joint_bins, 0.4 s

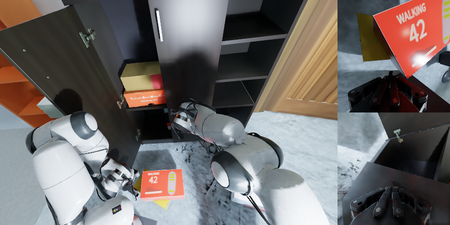R joints 30 55 13 -74 128 183 120, 679 185 398, 55 54 -63, 34 55 77, 0. L joints 41 42 -12 -155 -44 174 91, 183 387 182, -19 -36 -91, -21 -89 40, 0. Camera 48 2 1218, 64 25 -73, 24 -96 -12

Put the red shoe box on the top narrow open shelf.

127 129 130 129 128 129 127 0 128 128 128 128 128 128 128 0
